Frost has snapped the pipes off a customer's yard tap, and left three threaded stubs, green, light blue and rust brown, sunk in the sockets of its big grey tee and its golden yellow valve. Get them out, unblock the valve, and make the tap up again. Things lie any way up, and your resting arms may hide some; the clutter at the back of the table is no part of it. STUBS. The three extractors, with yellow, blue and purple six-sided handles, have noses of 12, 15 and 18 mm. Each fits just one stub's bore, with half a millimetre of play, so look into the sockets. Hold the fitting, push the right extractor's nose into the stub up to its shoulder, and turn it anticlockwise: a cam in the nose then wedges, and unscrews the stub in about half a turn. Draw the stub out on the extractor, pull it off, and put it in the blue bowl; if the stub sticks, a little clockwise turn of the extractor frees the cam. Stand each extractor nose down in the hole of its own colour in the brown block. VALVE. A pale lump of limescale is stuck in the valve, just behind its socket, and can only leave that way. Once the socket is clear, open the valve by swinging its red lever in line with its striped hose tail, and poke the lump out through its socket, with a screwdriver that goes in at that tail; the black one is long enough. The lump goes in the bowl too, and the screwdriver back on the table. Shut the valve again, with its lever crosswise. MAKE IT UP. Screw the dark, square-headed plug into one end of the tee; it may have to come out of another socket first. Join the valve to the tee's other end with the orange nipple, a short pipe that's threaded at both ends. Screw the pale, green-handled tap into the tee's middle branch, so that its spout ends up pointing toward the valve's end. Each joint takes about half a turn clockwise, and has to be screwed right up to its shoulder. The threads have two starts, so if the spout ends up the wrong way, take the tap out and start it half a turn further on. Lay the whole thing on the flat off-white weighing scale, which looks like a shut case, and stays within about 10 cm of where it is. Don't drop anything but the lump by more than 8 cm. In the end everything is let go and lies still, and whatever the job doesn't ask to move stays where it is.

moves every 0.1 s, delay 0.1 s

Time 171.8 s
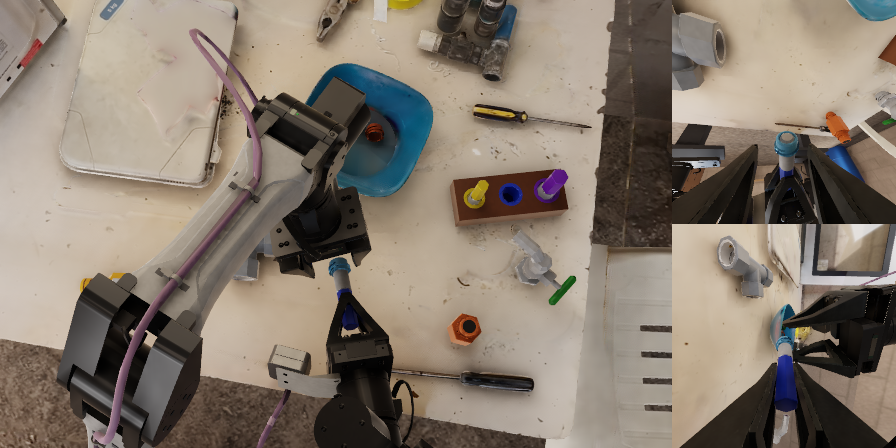C576 R502714282484535592501407536016 L499717291521592467596486523049

L504506499503498499500
L504505499503498499500
L503502500503499498500
L502503499503499498500
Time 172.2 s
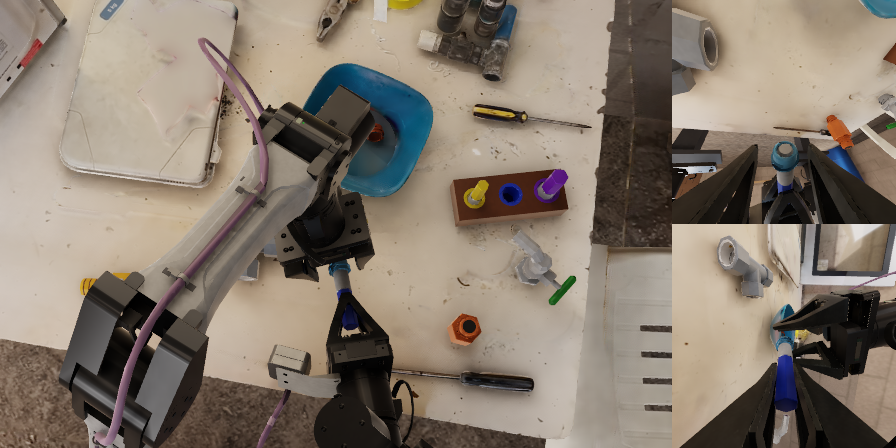C576 R502714282484535592501407536016 L500720291522592467596486523049

L503503499503499499500
L502501499503499499500
L502498500503499499500
L501497500503499499500
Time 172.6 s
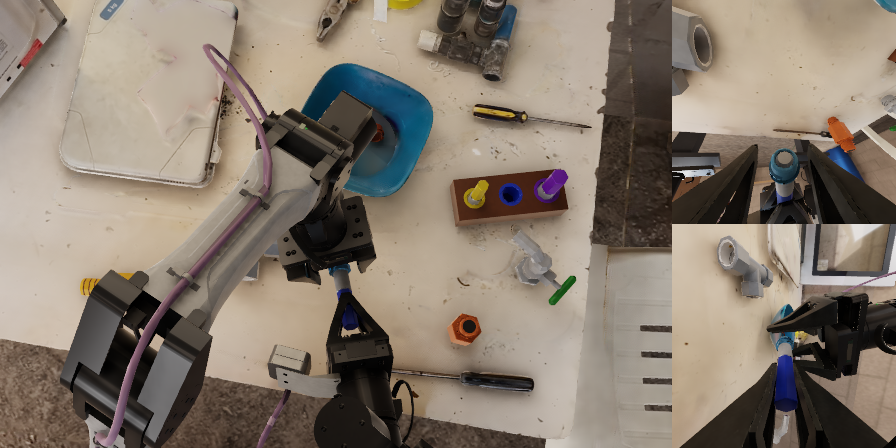C576 R502714282484535592501407536016 L501721290522592467596485523049

L500497500
L500497500
L500497500
L500496500
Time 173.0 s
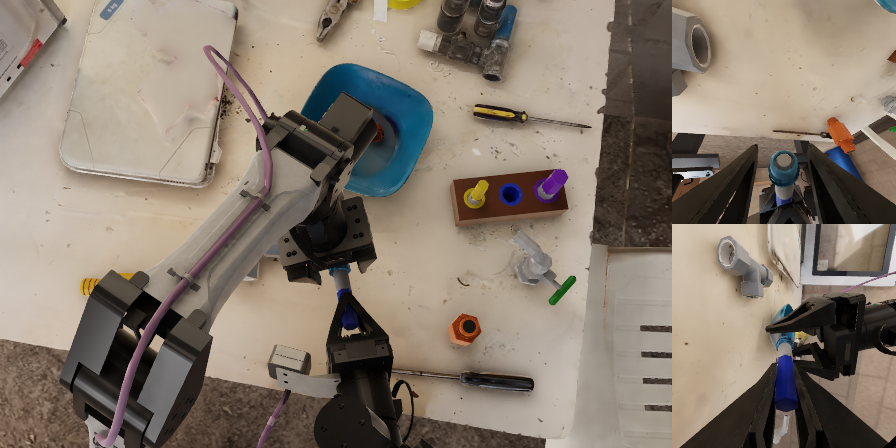C576 R502714282484535592501407536016 L501722290522592468596485523049

L500496501
L500497501
hold
hold
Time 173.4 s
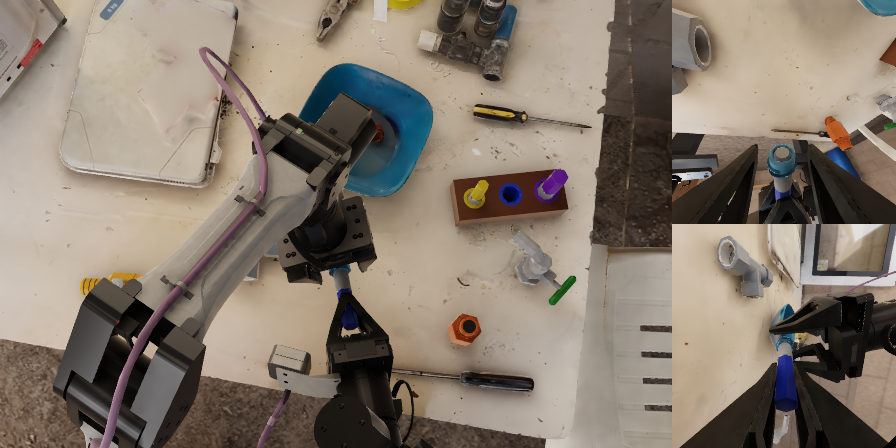C576 R502714282484535592501407536016 L501720290523592470596484524049

hold
hold
L499501500499500500465
L499501500499500500465
L499501500499500500482
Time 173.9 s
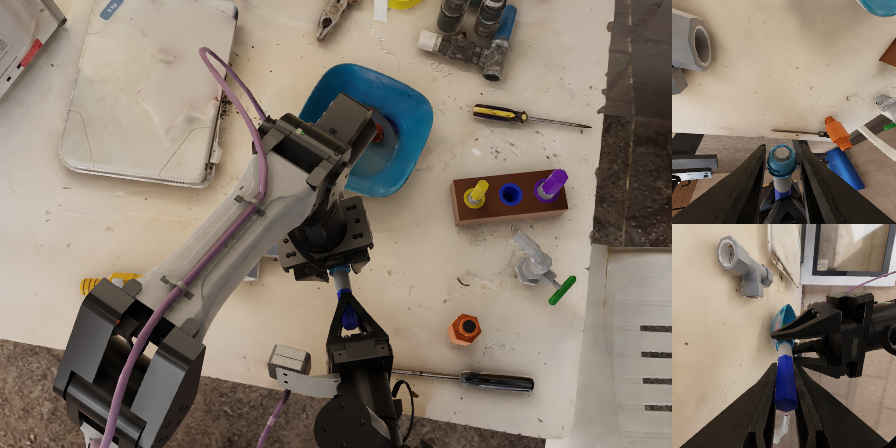C576 R502714282484535592501407536016 L501720291523592470596484524029

L499501500499500500490
L499501500499500500490
L499501500499500500490
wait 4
R499500500499502504490
R500500500499504509490
R500500500497506516490
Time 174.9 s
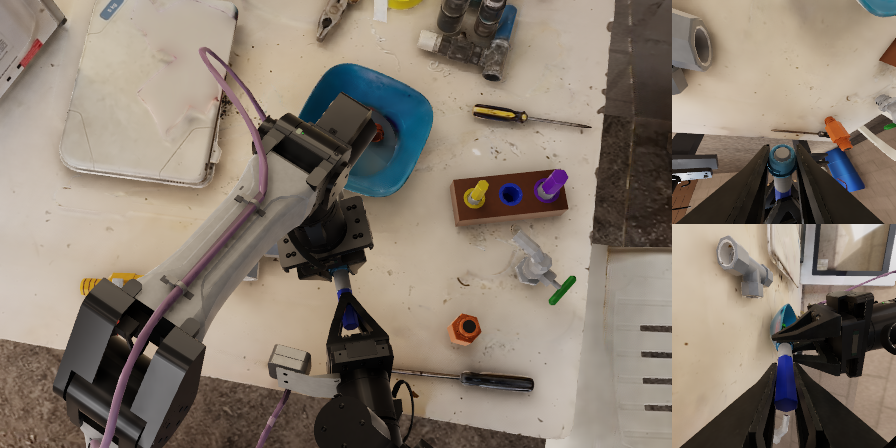C576 R502714282484535592502407536016 L501720291523592470596484524026

R500500500496508521490
R500499498496509523490
R500498495496509523490
R502496490496509521490
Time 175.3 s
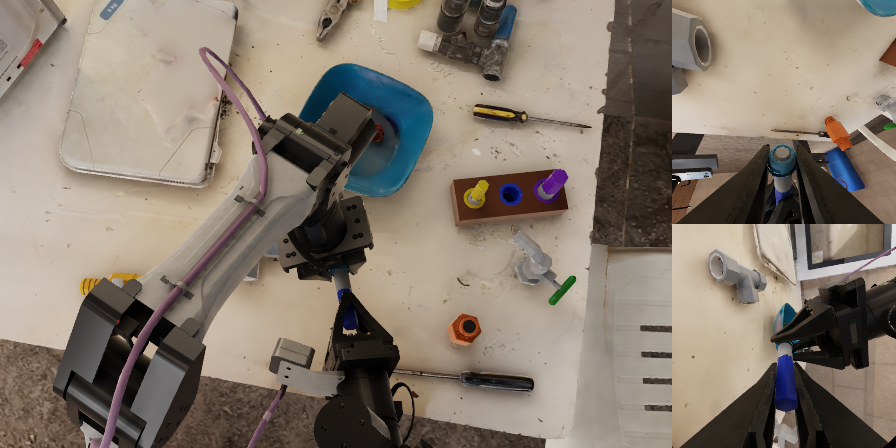C576 R502714282484536592520410538016 L501720290523592470596484524026

R504495487497508519490
R505495489498507514490 L501501502
R506496490499507512490 L502502505503500500490
R506496490500506510490 L502503507504500500490
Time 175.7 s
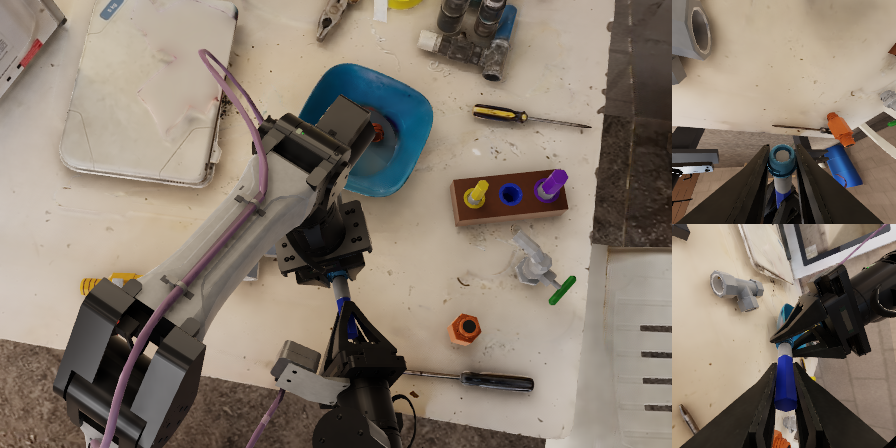C576 R502713279483537591536416540016 L501720289523591466596485524026

R506496490500506510490 L502503507504500500490
R506496489500505509490 L501502506503500500490
R506498492500504507490 L501501502
R508504492498505504490
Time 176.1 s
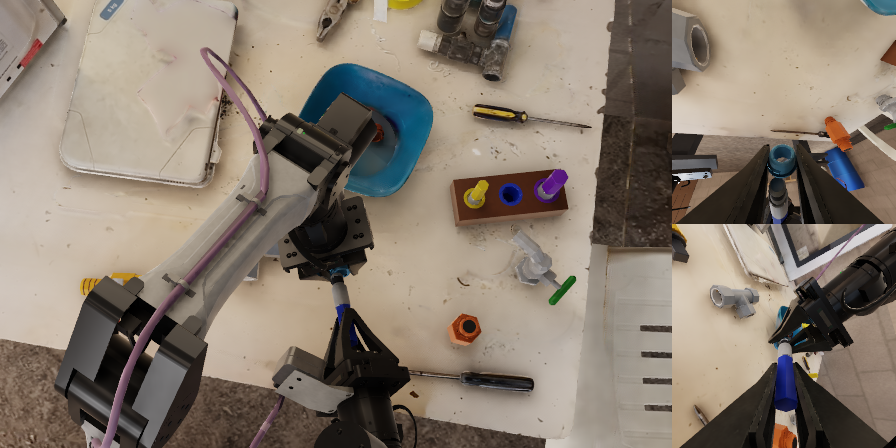C576 R501710277482534592546420538016 L501721291524592469596483524026

R509509492497505502490 L499498498
R509511492497504500490 L499498498
R509510494498503500490 L499498498
R508509496499503499490 L499498498
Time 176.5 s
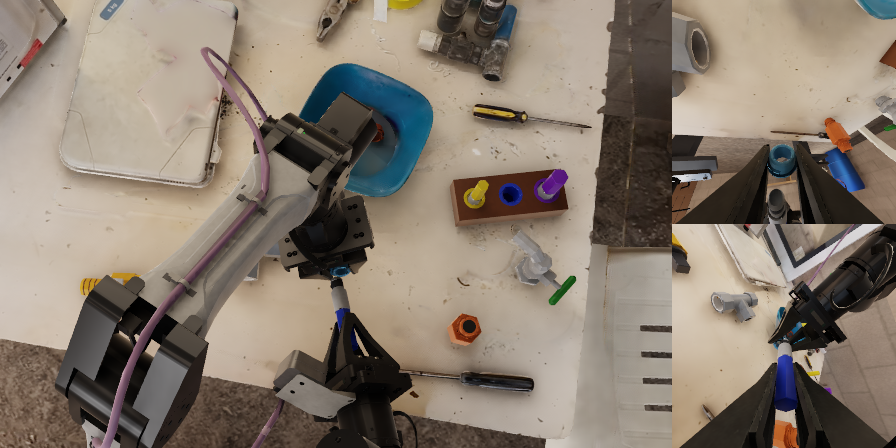C576 R502709275483534592550422538016 L501721291523592470596483524026

R508510496499502498490 L499498498
R508510496499502498490 L499498498
R507510496499502498490 L499498498
R505507497 L499498499
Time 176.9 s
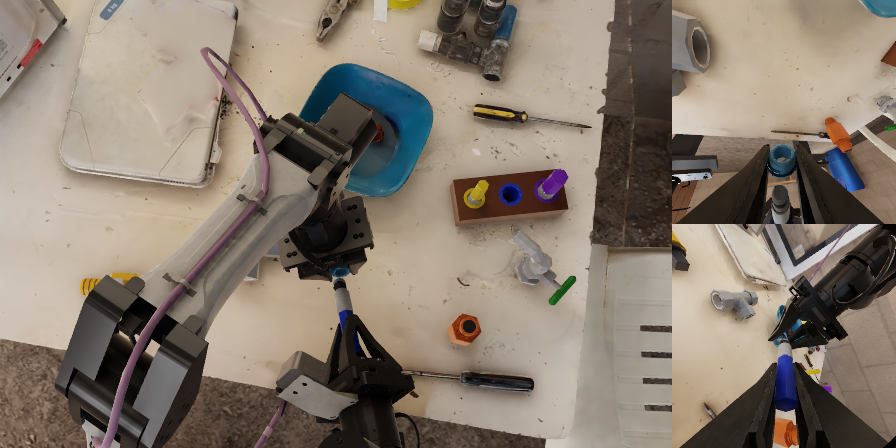C576 R503710275484535592550422538016 L501721291523592469596484524026

R503503499 L500498499
R502502500
R501502500
hold
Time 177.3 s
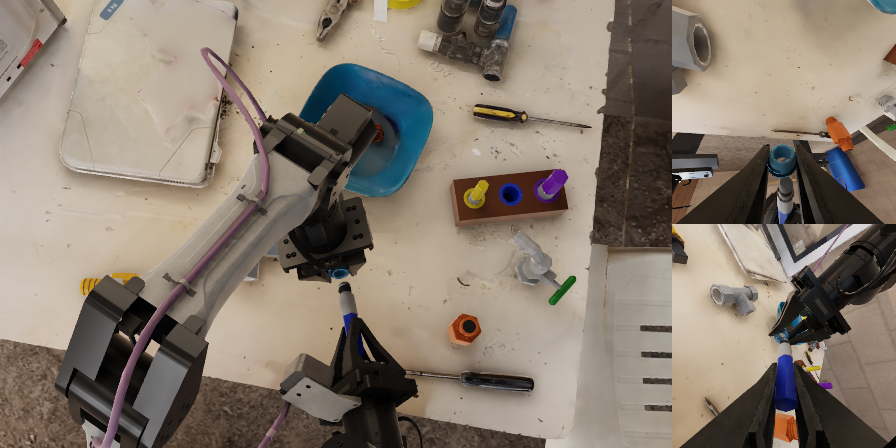C576 R504711274485535593550422537016 L501721290523592469596484524026

hold
hold
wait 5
R500501507498500495490 L499497509503499500490
R500503515495501490490 L498496518505498500490
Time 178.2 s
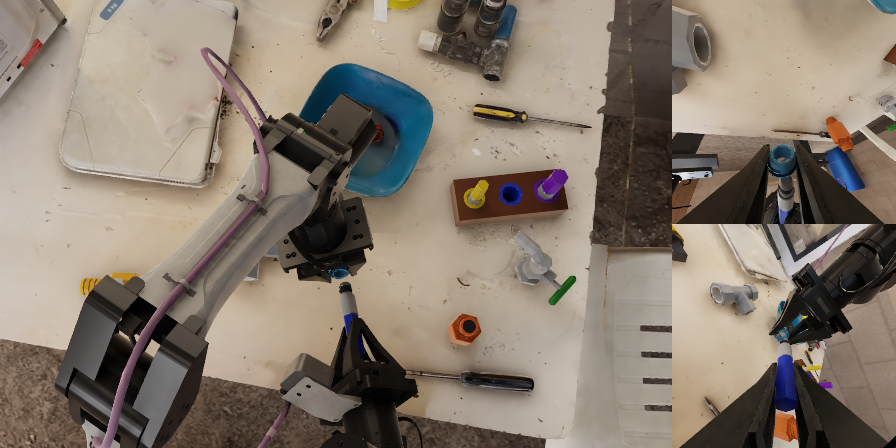C576 R504711274485535592550422538016 L501721290523592469596484524026

R502503528491501484490 L496494532509496500490
R502501537488501480490 L492495542511494501490
R500501526490499484490 L491500533508495501490
R502503524488497483490 L491505533507495502490
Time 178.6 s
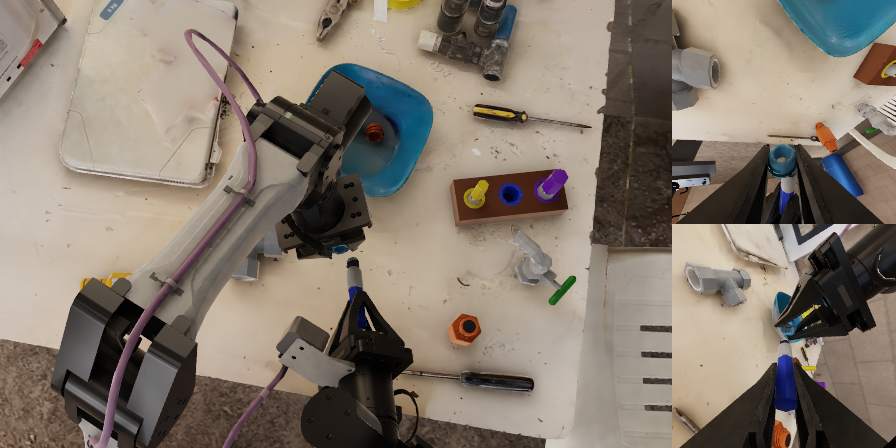C576 R505711284495542591543419540016 L501716299526594478595480525026

R507504527486497482490 L490508535506495503490
R507500529486497484490 L491508536506495503490
R510496532486498485490 L489508538507494503490
R512496530485497486490 L487509536506494503490
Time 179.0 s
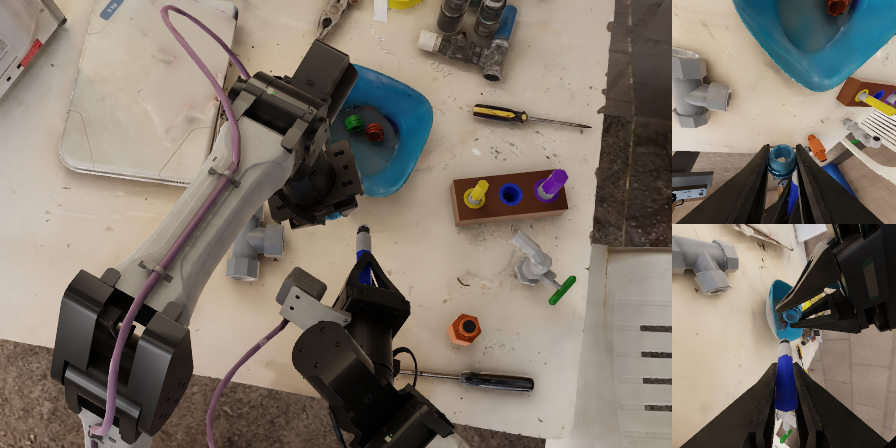C576 R508710294503551586533418547016 L499714308527595487593478528026

R512498527485497487490 L489510534506494502490
R517497527485497488490 L488510536506494502490
R519496526484496488490 L487510536506493502490
R521495528484497488490 L487509537506493502490
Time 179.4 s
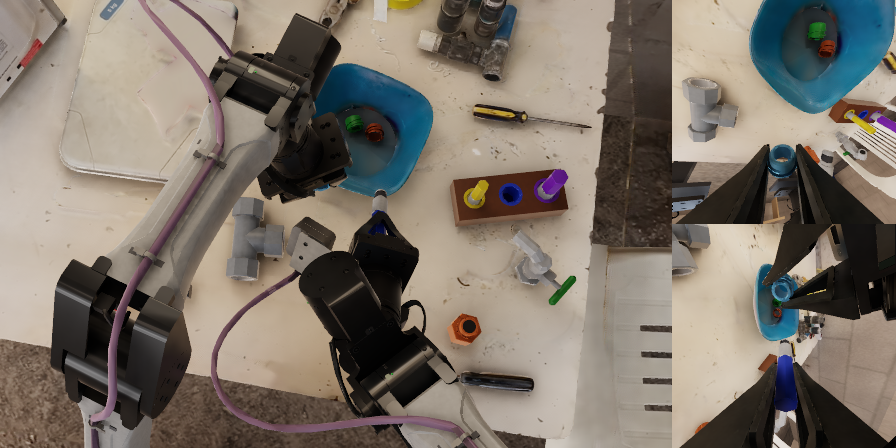C576 R512707304510559580526421555016 L496713317527596494592476532026

R524493527484497490490 L487510535506494503490
R526494524483496491490 L488511534506494503490
R528494523483496492490 L489512533506495503490
R519498513486496494490 L491512526504496503490
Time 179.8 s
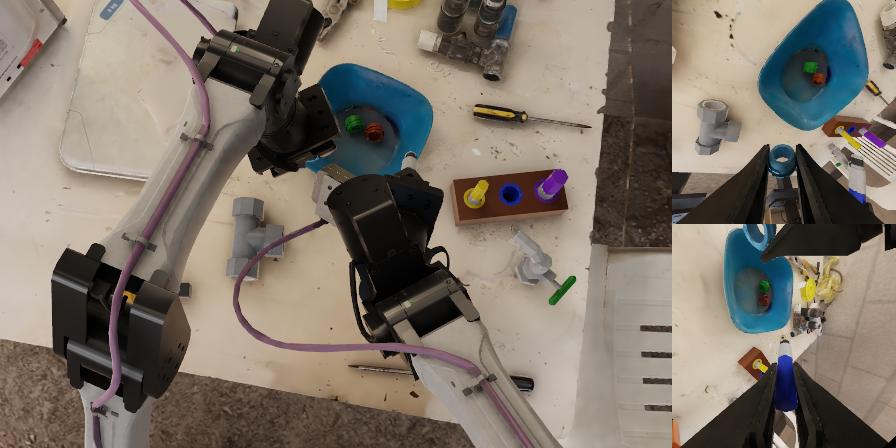C576 R521703316517566573521425563016 L492713325527596501590475536026

R519499510486495495490 L493513525504496503490
R523499511484495495490 L494514524504497503490
R528494518484495496490 L495514526505497503490
R524495513487496497490 L495514522504497503490
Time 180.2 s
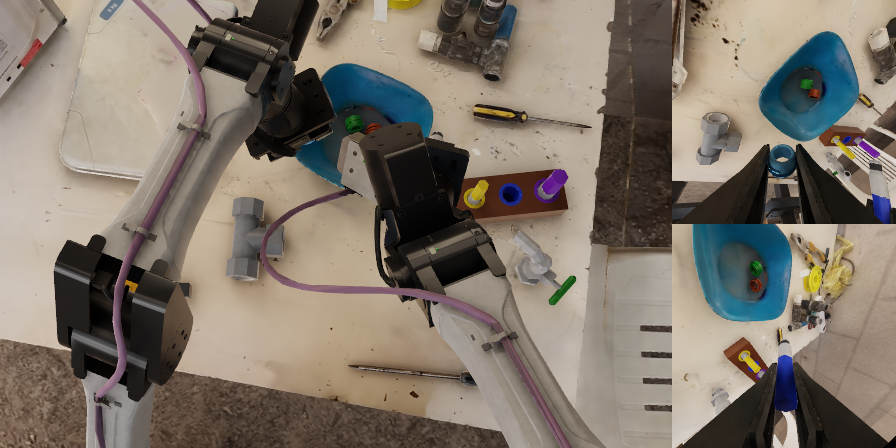C576 R530700324521573565518432571016 L491713331525597506589474537026

R525498508485495498490 L499516520504499504490
R526501506482494498490 L504518519504500505490
R530500512481493499490 L508520520504502506490
R524501505484494499490 L507519516503501505490
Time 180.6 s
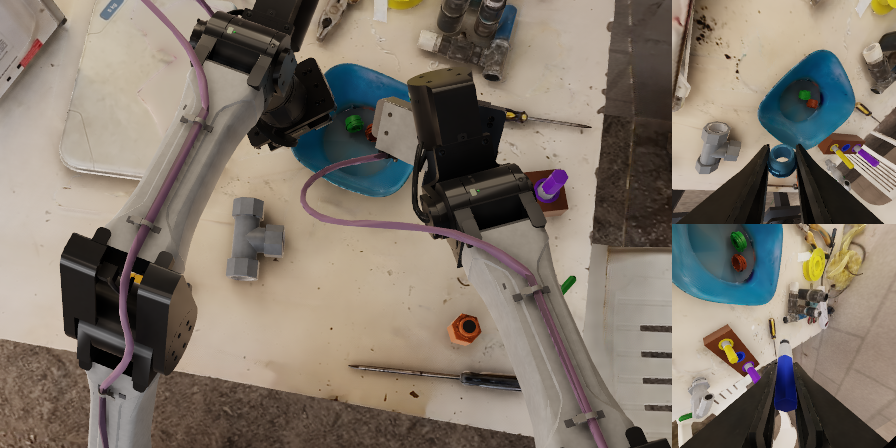C576 R539697331522578558516438577016 L491714336523597510590475537026

R527510497480492501490 L516522511503504507490
R528517493475490503490 L522525506503506509490
R520517493477491504490 L520524507502506508490
R518525485475491505490 L518525504501506508490
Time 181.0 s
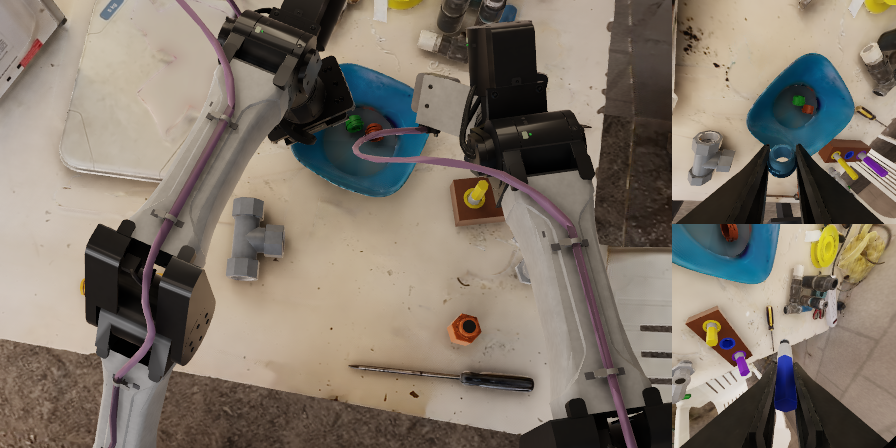C576 R548698335520585549515447584016 L496716337519598511592478532026

R512532473472490506490 L513524504501505508490
R507536468471490508490 L510521504502504508490
R503537466472491509490 L508520504502504507490
R499531467475492509490 L508519503501504506490
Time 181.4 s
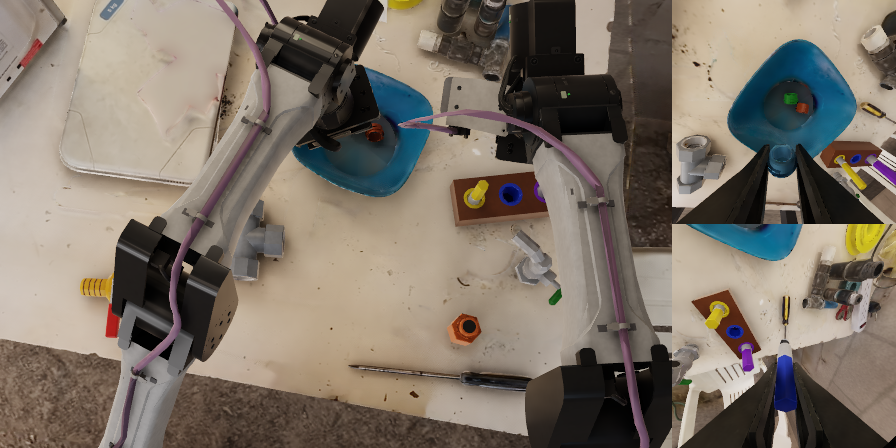C576 R555706333516593532512466593016 L502719336515598512595483528026

R499523470478494509490 L506518505501503505490
R498516473481495508490 L504518506501502505490
R498513473483495508490 L503518505501502505490
R498512474484496508490 L503517504501502504490
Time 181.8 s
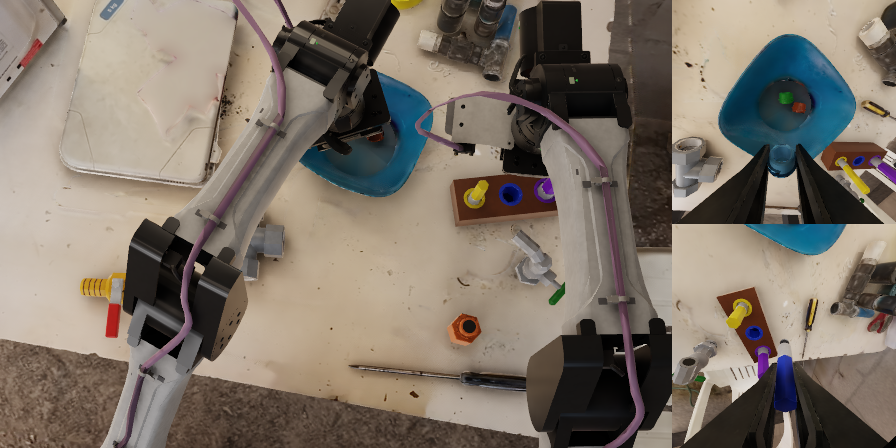C576 R556713328510598518510481598016 L504720336513598512595484525026

R498511476486496507490 L503517504501502504490
R498509479487497507490 L502516505501502504490
R497508479488497506490 L502517505501502504490
R497507479488497507490 L502517506501502503490
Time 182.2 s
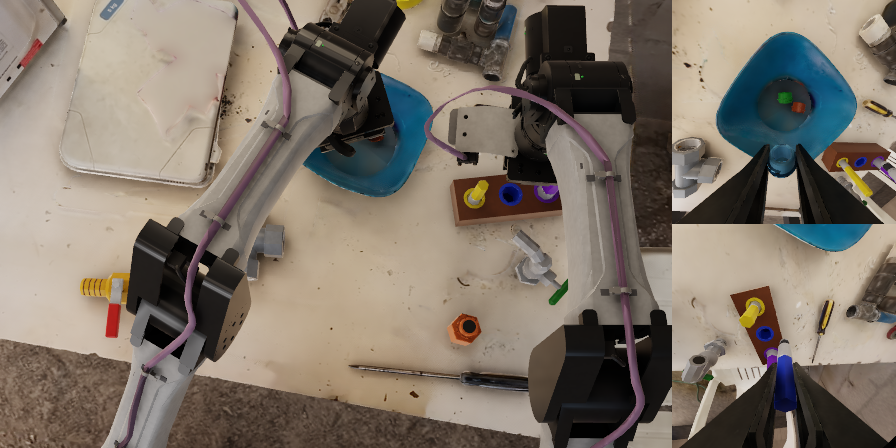C576 R556716325507599511509489599016 L504721336512598513596485525026

R497507479487497507490 L502517505501502503490
R497506480488498506490 L502516505501502503490
R497505482490498506490 L502516506501502503490
R497502482491498505490 L502516506501502503490
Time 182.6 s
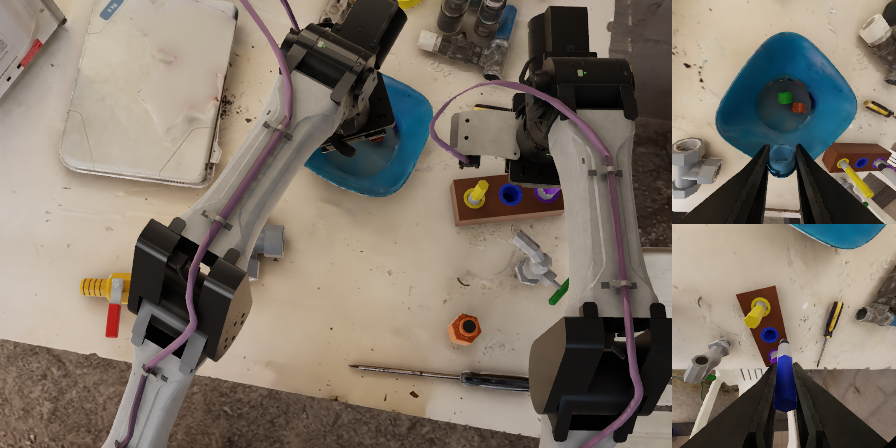C576 R557718324505600507509493599016 L505721336511599513596486524026

R496501483492498505490 L502516506501502503490
R497501483492498505490 L502514505501502503490
R497501483492499505490 L502508504
R497501485493499504490 L501501503
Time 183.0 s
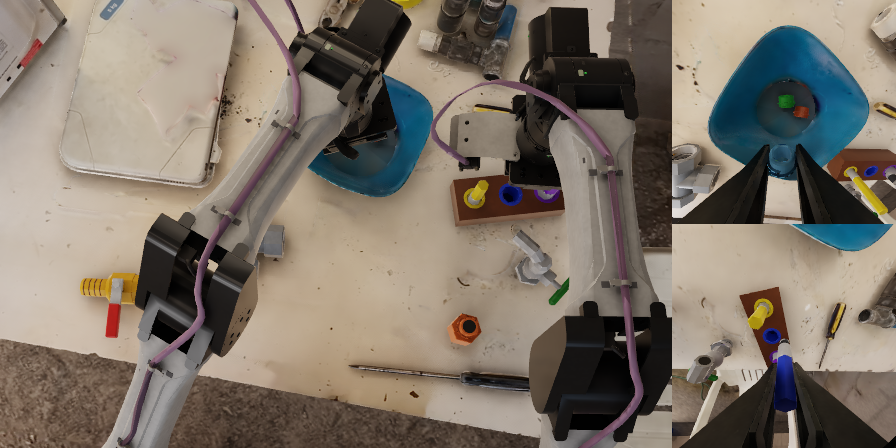C576 R556718323503600505508495600016 L505725337509599512597489523026

R498501488494499503490 L501497503
R498500492496499501490 L500497502
R499500496 L500497500
hold
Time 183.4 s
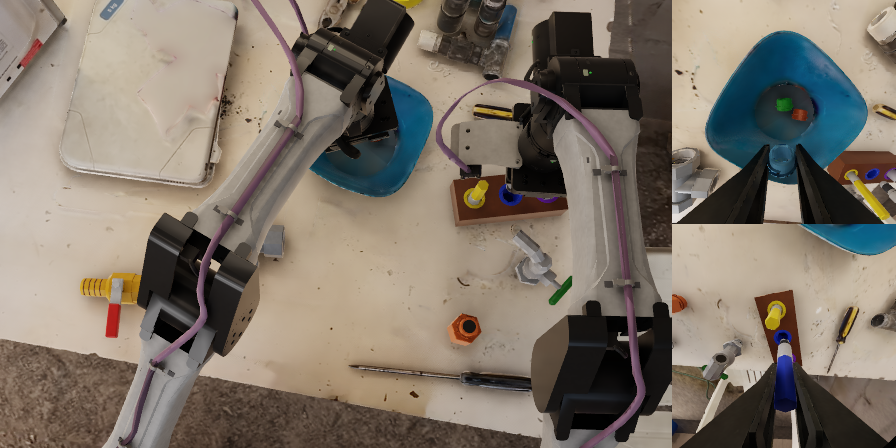C576 R556718320500600500507500600016 L505725338508599514597489522026

hold
hold
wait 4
R501503501 L501507498
R502505500 L502514498
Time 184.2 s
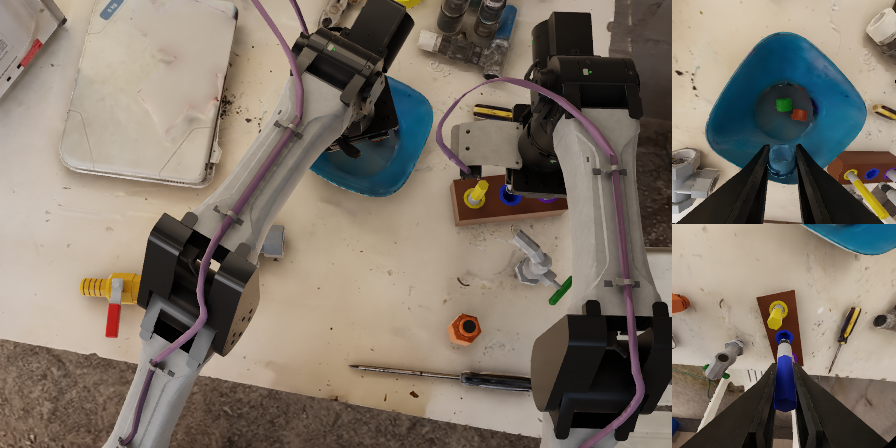C576 R556718320500600499507501600016 L505725338508599514597489522026

R503506500500501500490 L503522498
R503507499 L504523499
R503506499 L505520501
R502506498 L504517503
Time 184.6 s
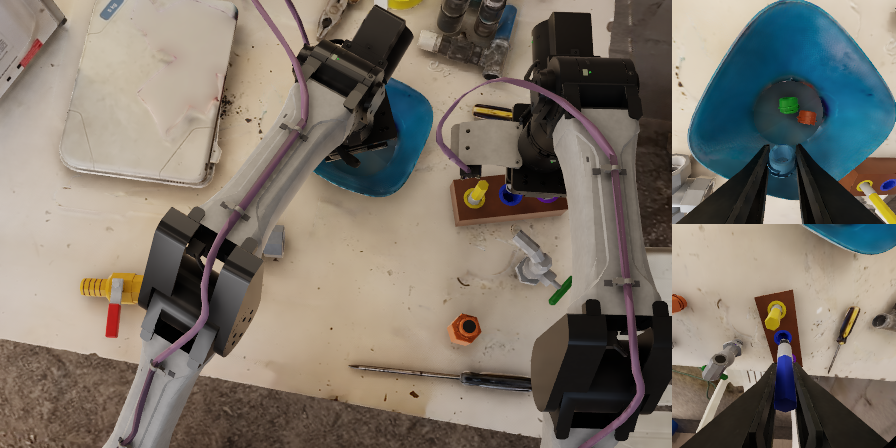C576 R556719320500600500507500600016 L505732336507599512597490522026

R502505498 L504513504
R501505497 L503511503
R501504498 L503510502
R502505498 L502510501
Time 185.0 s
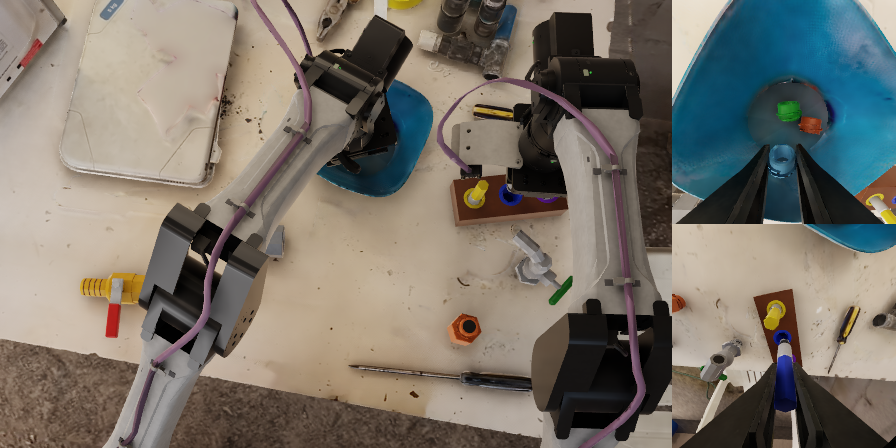C576 R556719320500600500507500600016 L506737337508599513597489522026

R501503498 L502508501
R501502499 L501509500
L501510500
R500498501 L501509499
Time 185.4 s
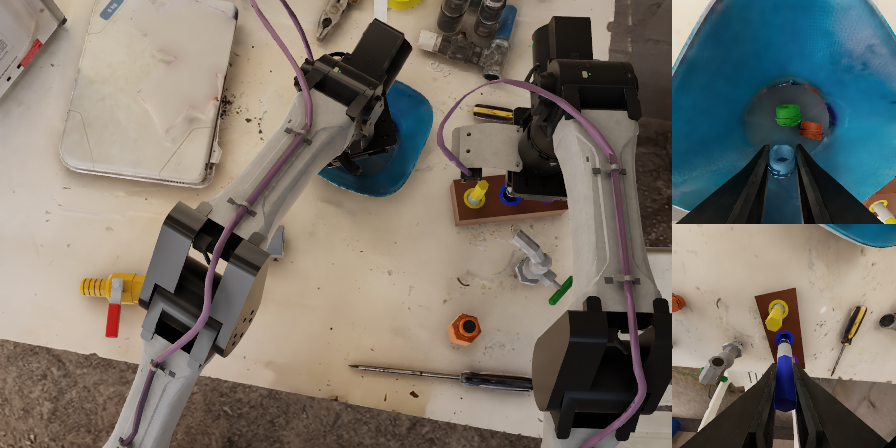C576 R556721320500600498508502600016 L506738337508599514597489521026

L501507499
L501506499
L501505499
L500505499
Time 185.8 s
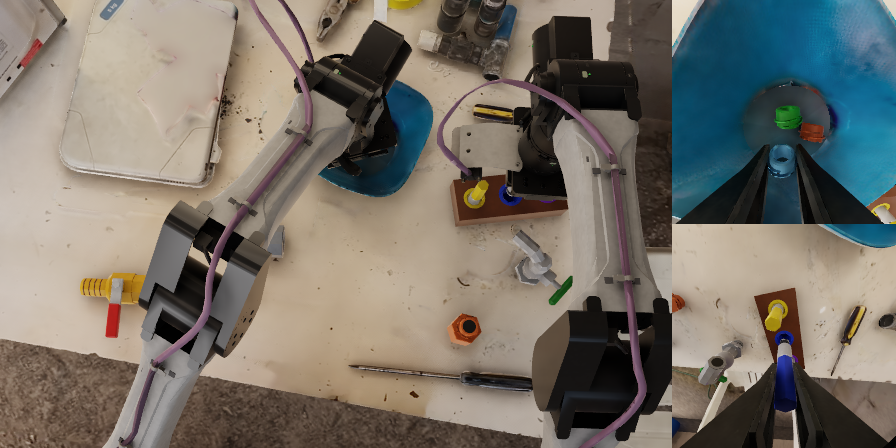C576 R556721320500600499508501600016 L506739337509599514597488521026

L500505498
L500505498
L500505498
L500503499
L500503500
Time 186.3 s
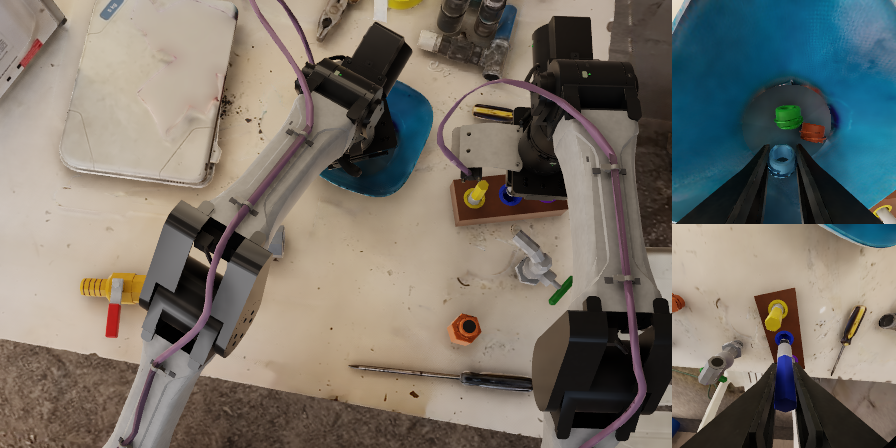C576 R556721320500600499508501600016 L506739337509599514597488521026

L500503499
L499503499
L499503499
L499502500
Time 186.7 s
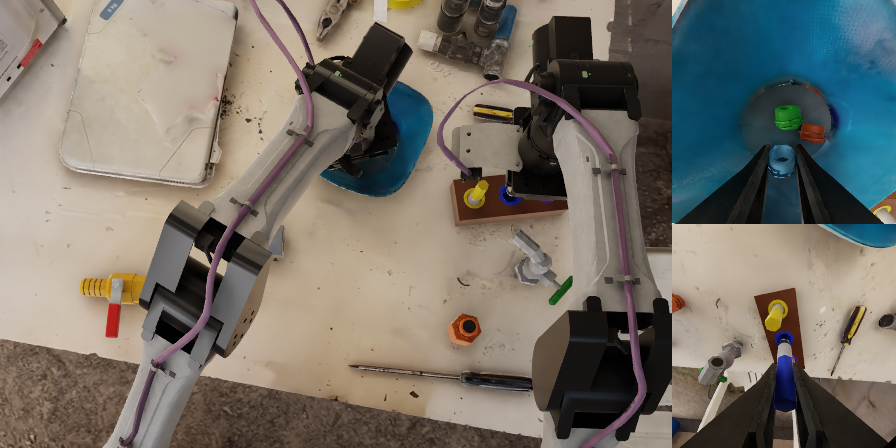C576 R556721320500600499508501600016 L506740337509599514597488522026

L500501500
hold
hold
L500498501
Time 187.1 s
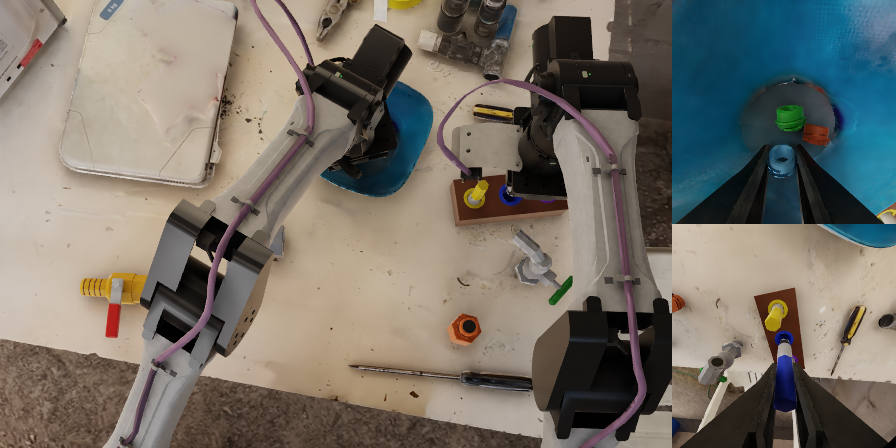C576 R556721320500600499508501600016 L506741337508599514597489522026

L500498501
L500498501
L500498501
R500501499 L500498501500501499516
R501502499 L500498501500501499516
R501505500 L501498501500501499512
R501507500 L501497500
